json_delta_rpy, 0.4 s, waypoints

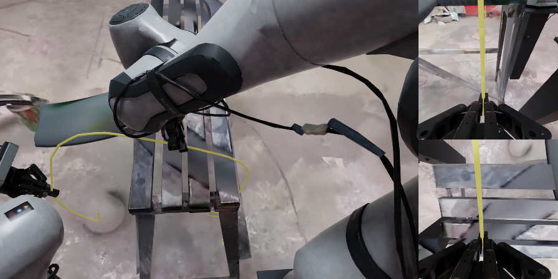R 324 0 1014, -2 -20 -98, 100 0 -2, 6. L 326 380 814, -1 -76 -64, -100 2 -1, 6. Camera -128 -18 1605, 62 -7 -78, -7 -100 3

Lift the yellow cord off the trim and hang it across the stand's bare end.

{"right": {"position": {"x": 3.3, "y": 15.6, "z": -8.1}, "rotation": {"roll": -2.9, "pitch": -1.0, "yaw": -0.6}, "grip": 0.00}, "left": {"position": {"x": -1.5, "y": -15.0, "z": -65.2}, "rotation": {"roll": -2.4, "pitch": 0.4, "yaw": 0.7}, "grip": 0.00}}
